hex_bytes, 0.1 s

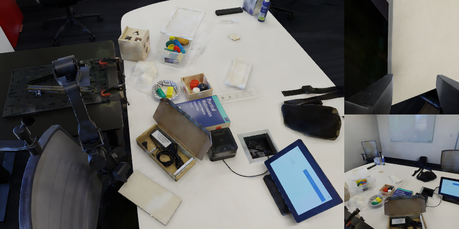R -196 998 446, 50 81 -30, 69 -59 -43, 34. Camera 1045, 1 79 62, 100 -1 0

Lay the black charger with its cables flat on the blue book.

85F88578685581789B9B6
